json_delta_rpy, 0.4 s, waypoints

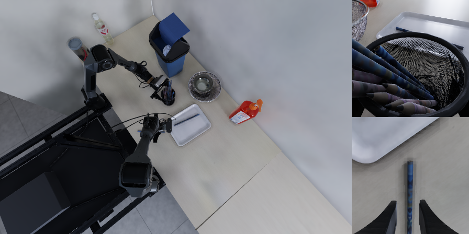R 190 -78 56, 1 1 -100, -62 -78 -1, 25. L 373 64 67, 23 -88 -41, -97 -26 0, 86. Camera 191 -265 911, 16 21 -97, 79 -61 0

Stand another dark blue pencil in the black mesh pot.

{"right": {"position": {"x": -1.4, "y": -1.4, "z": -38.6}, "rotation": {"roll": -0.8, "pitch": 0.5, "yaw": -0.3}, "grip": 0.26}, "left": {"position": {"x": 0.0, "y": -0.1, "z": 0.0}, "rotation": {"roll": -0.1, "pitch": 0.0, "yaw": 0.0}, "grip": 0.70}}
